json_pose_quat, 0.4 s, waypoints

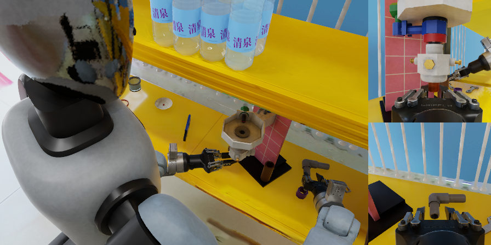R 667 -164 53, 66 59 -47, 65 -76 -3, 40. L 464 27 104, 84 -54 2, -54 -84 -1, 21. Camera -61 -361 924, 42 56 -71, 80 -60 0
{"right": {"position": [0.667, -0.164, 0.053], "rotation": [0.192, -0.806, -0.289, -0.479], "gripper": 0.040}, "left": {"position": [0.464, 0.027, 0.104], "rotation": [0.196, 0.673, -0.198, 0.685], "gripper": 0.021}}

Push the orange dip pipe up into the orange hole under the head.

{"right": {"position": [0.682, -0.150, 0.028], "rotation": [0.193, -0.806, -0.289, -0.479], "gripper": 0.041}, "left": {"position": [0.464, 0.027, 0.103], "gripper": 0.034}}
